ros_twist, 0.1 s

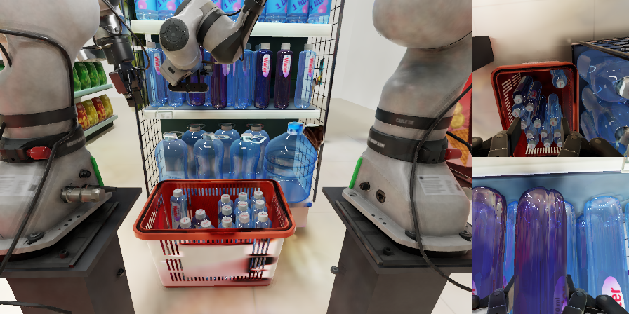R 526 123 664, 95 0 -32, 1 100 2, 58. L 326 283 598, -2 -20 -98, 100 -7 0, 51. Camera -424 -3 735, 92 -2 -39, -2 -100 1

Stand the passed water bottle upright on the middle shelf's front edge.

right_twist: {linear: {x: 0.011, y: 0.003, z: -0.026}, angular: {x: 0.06, y: 0.04, z: 0.01}}
right_gripper: {position: 0.018}
left_twist: {linear: {x: 0.000, y: 0.000, z: 0.000}, angular: {x: 0.00, y: 0.00, z: 0.00}}
left_gripper: {position: 0.050}
